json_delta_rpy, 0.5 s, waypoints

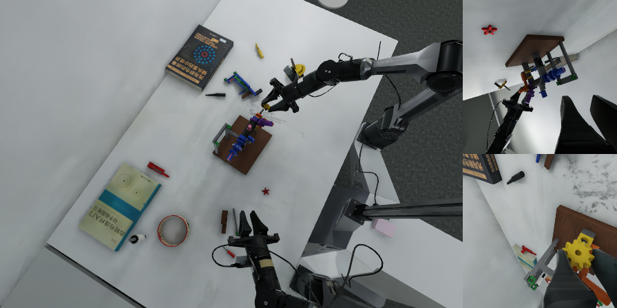R 397 -155 124, 55 46 -70, -80 6 -59, 32. L 281 214 179, 60 -65 -47, 80 48 36, 26. Camera 321 237 876, 13 -22 -97, -87 -49 0

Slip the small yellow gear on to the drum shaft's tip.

{"right": {"position": {"x": -1.2, "y": 6.2, "z": 2.0}, "rotation": {"roll": 0.5, "pitch": 0.3, "yaw": 0.5}, "grip": 0.22}, "left": {"position": {"x": -0.1, "y": 0.0, "z": 0.0}, "rotation": {"roll": -0.1, "pitch": 0.0, "yaw": 0.0}}}
